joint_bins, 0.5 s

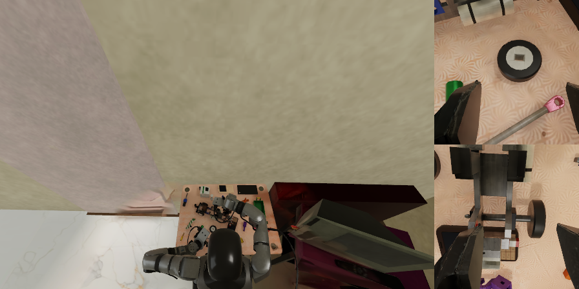R joints -93 -21 75 23 46 73 39, 305 -18 86, 1 10 -99, 96 -28 -2, 53. L joints -18 76 -73 -38 -48 1 33, 182 82 39, 63 -49 -61, -62 -78 -1, 61. Camera -55 50 1145, 64 0 -77, 2 -100 2

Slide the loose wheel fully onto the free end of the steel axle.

123 159 147 171 119 125 146 167 128 128 128 128 128 128 128 199
